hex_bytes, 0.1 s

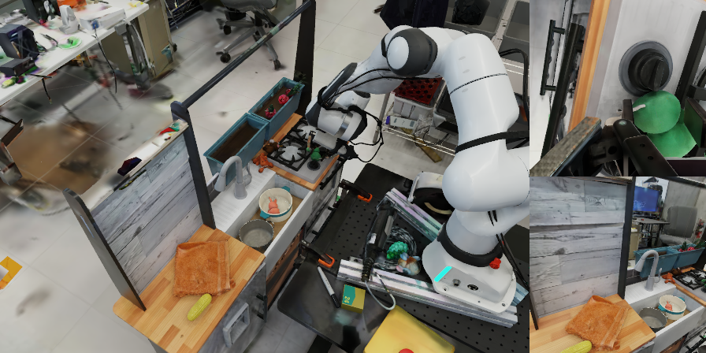R 193 1113 1077, -31 94 10, -90 -33 29, 46. Camera 1267, 0 75 66, 100 0 0

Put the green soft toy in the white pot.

8008008008008008007BD
